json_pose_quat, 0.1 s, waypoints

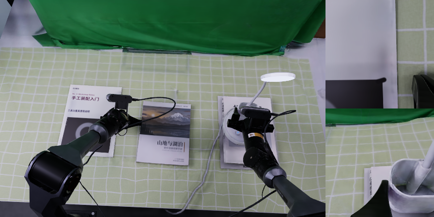R 404 -253 112, 85 -5 -52, -5 -100 1, 70. L 375 185 14, 33 5 -94, 0 -100 -5, 0. Camera 54 17 949, 38 2 -93, 8 -100 1
{"right": {"position": [0.404, -0.253, 0.112], "rotation": [0.015, 0.872, -0.022, 0.489], "gripper": 0.070}, "left": {"position": [0.375, 0.185, 0.014], "rotation": [0.027, -0.985, 0.005, -0.170], "gripper": 0.000}}

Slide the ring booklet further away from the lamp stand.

{"right": {"position": [0.404, -0.251, 0.111], "rotation": [0.016, 0.873, -0.016, 0.488], "gripper": 0.029}, "left": {"position": [0.374, 0.188, 0.015], "rotation": [0.032, -0.985, 0.004, -0.169]}}
